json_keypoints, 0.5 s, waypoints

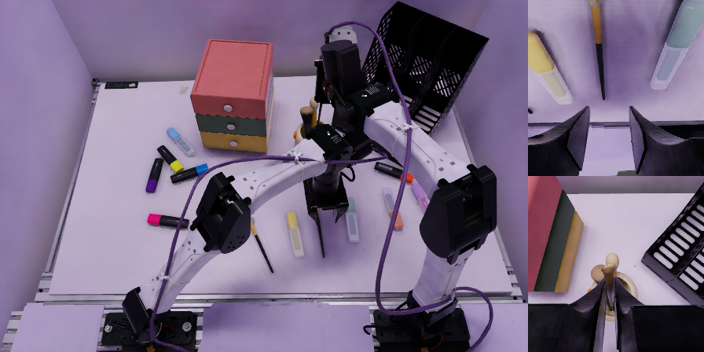R 490 -106 257, 89 9 -45, 6 -100 -7, 6. L 236 -106 73, 0 -5 -100, 8 -100 5, 40. Camera -184 20 942, 53 2 -85, -1 -100 -3
{"right": {"points": [383.0, -116.2, 311.0, 488.9, -92.8, 258.0, 490.5, -119.2, 256.1]}, "left": {"points": [235.9, -100.8, 192.9, 238.8, -136.5, 74.5, 234.1, -76.4, 71.6]}}

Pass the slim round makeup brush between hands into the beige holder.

{"right": {"points": [384.8, -116.8, 306.2, 491.7, -98.9, 253.7, 492.6, -118.8, 252.5]}, "left": {"points": [228.1, -94.4, 130.6, 232.5, -117.8, 9.1, 229.5, -57.4, 12.5]}}
